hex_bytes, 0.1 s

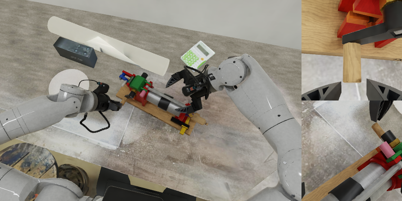R 93 727 322, -65 76 -1, -38 -31 87, 89. L -142 854 342, 49 83 28, 82 -33 -46, 33. Camera 965, 0 92 39, 100 0 0

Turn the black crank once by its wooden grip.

800800800800800800010864847746800800800A02
